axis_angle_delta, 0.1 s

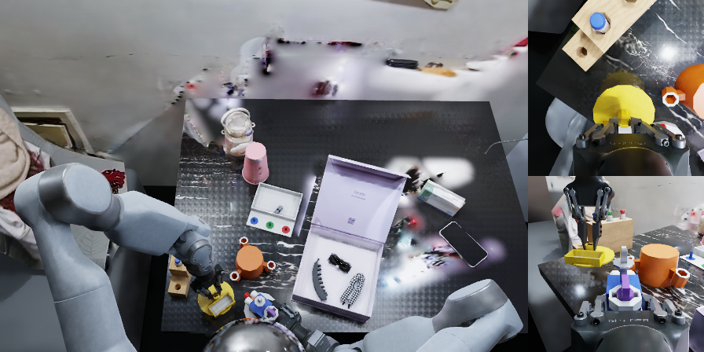R 278 -6 39, 58 72 -39, 78 -62 0, 48. L 298 122 76, -18 -14 -97, 65 -76 -1, 19. Camera -31 -5 1344, 49 0 -87, 3 -100 1

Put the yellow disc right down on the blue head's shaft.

right position: 0.0 0.0 0.0; gripper: 0.5
left position: -0.2 -2.8 4.8; rotation: -0.11 -0.21 0.97 2.1; gripper: 0.0
